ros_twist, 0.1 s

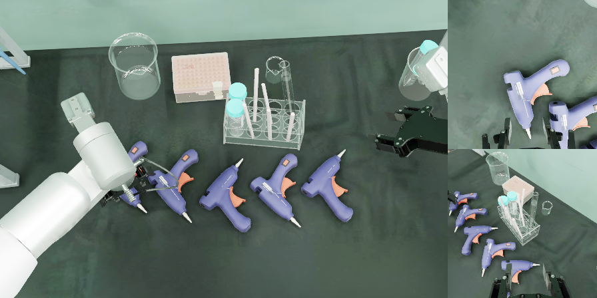R 502 -184 249, 52 56 -65, 74 -67 0, 44. L 489 243 54, 21 2 -98, 54 -83 10, 47. Camera 68 78 1071, 44 -1 -90, -2 -100 0

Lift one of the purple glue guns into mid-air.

right_twist: {linear: {x: 0.000, y: 0.000, z: 0.000}, angular: {x: 0.00, y: 0.00, z: 0.00}}
right_gripper: {position: 0.044}
left_twist: {linear: {x: 0.007, y: 0.001, z: -0.042}, angular: {x: 0.00, y: 0.00, z: 0.00}}
left_gripper: {position: 0.046}
